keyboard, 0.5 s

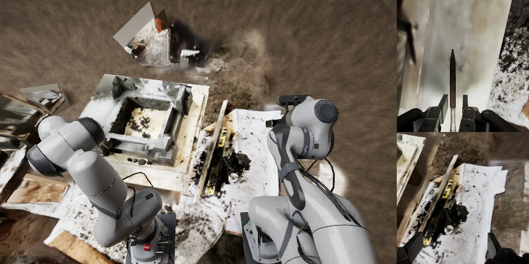R 334 797 534, -2 88 47, 100 0 3, 88. L -677 1174 526, 2 100 -2, -2 -2 -100, 24. Camera 1192, -2 84 54, 100 2 0

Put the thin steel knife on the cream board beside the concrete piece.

L> w1
